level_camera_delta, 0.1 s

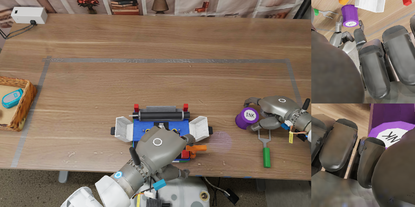R 332 731 299, -16 99 2, -5 1 -100, 72, tips -74 -123 232, -69 -210 232, -30 -138 134, -6 -138 134, 8 -149 123. L 73 580 126, 35 93 6, 20 -14 97, 58, tips -72 131 223, -72 202 224, -35 150 122, -17 156 123, 5 158 114. Camera 778, -1 90 44, 100 1 0

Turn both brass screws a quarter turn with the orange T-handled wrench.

R500501500500500500504m500500500 L500500500500500500503i500499500l500500500
